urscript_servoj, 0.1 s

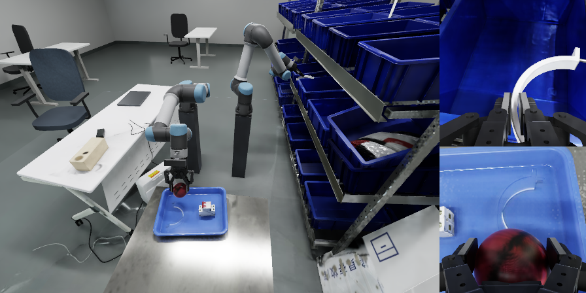R joints -175 -20 27 -127 -90 0, 983 -28 112, 50 5 -87, 9 -100 -1, 60. L joints -63 -76 127 -195 -104 10, -340 753 237, -14 82 -55, 99 17 0, 7. Camera 1552 232 845, -78 -10 -62, -12 99 0
servoj([-3.0511, -0.3443, 0.4656, -2.2146, -1.5708, 0.0041]) # right
rq_move(74) # right
servoj([-1.0939, -1.3348, 2.2162, -3.4110, -1.8216, 0.1752]) # left
rq_move(233) # left

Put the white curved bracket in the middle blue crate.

servoj([-3.0531, -0.2631, 0.4043, -2.2686, -1.5684, 0.0031]) # right
rq_move(195) # right
servoj([-1.1678, -1.1557, 2.0471, -3.4070, -1.7584, 0.1352]) # left
rq_move(254) # left
